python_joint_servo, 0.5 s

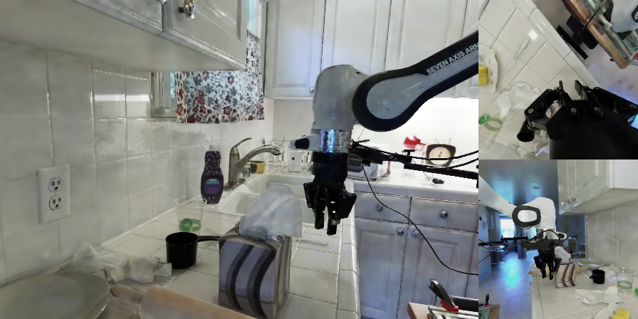R joints 3 -28 -17 -149 -8 122 -48, 374 -95 113, 0 2 -100, -64 77 2, 36. Camera 433 566 356, 21 -97 -15, -98 -21 3
arm.servo_j([0.051, -0.486, -0.301, -2.597, -0.132, 2.123, -0.840])
arm.gripper.move(0.036)

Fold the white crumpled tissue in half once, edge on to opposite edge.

arm.servo_j([0.135, -0.068, -0.384, -2.275, -0.016, 2.216, -1.239])
